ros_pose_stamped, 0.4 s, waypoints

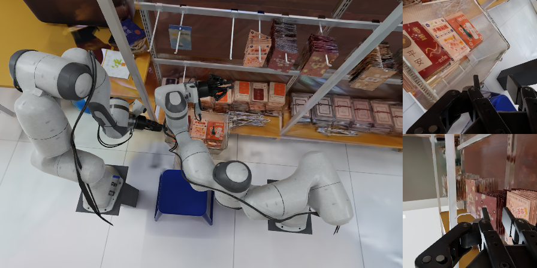R 446 -117 695, 32 -94 -7, 95 32 3, 23. L 302 200 455, 9 -83 -55, -57 -49 66, 41. Camera -159 -25 1583, 37 2 -93, 9 -100 1
right_pose: {position: {x: 0.4459, y: -0.1172, z: 0.6945}, orientation: {x: 0.434, y: 0.589, z: -0.388, w: 0.561}}
right_gripper: {position: 0.0233}
left_pose: {position: {x: 0.3022, y: 0.1999, z: 0.4552}, orientation: {x: 0.845, y: -0.242, z: 0.182, w: 0.440}}
left_gripper: {position: 0.0405}

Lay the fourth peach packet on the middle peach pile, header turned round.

right_pose: {position: {x: 0.5325, y: -0.1403, z: 0.7200}, orientation: {x: 0.425, y: 0.566, z: -0.426, w: 0.564}}
right_gripper: {position: 0.0231}
left_pose: {position: {x: 0.3034, y: 0.2015, z: 0.4551}, orientation: {x: 0.846, y: -0.240, z: 0.183, w: 0.440}}
left_gripper: {position: 0.0397}
